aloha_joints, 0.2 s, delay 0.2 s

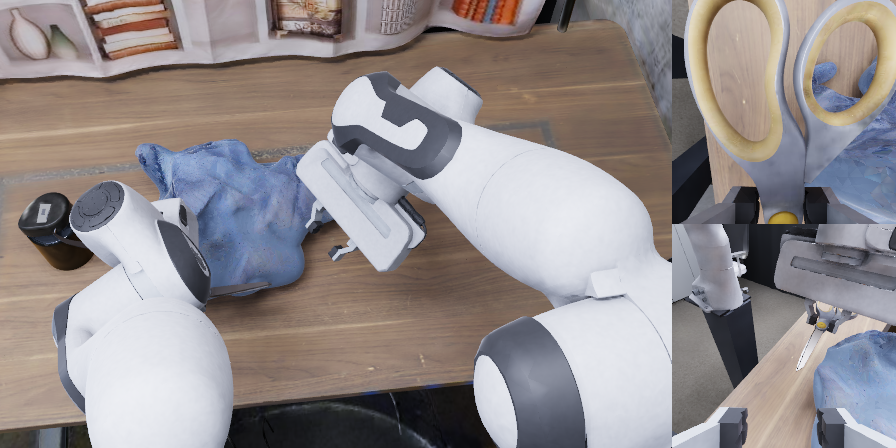R joints -18 8 25 -128 42 109 -92, 453 -72 238, -35 64 -69, 86 51 4, 39. L joints -110 24 93 -146 -56 134 -16, 422 120 168, 1 -23 -97, 100 -2 1, 25. Camera 2 -31 1127, 47 -6 -88, -12 -99 0
[-1.917, 0.426, 1.626, -2.555, -0.985, 2.338, -0.282, 0.32, -0.311, 0.138, 0.441, -2.227, 0.739, 1.900, -1.606, 0.50]

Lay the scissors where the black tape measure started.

[-2.038, 0.506, 1.607, -2.520, -1.067, 2.326, -0.577, 0.19, -0.312, 0.074, 0.442, -2.338, 0.859, 1.994, -1.559, 0.50]
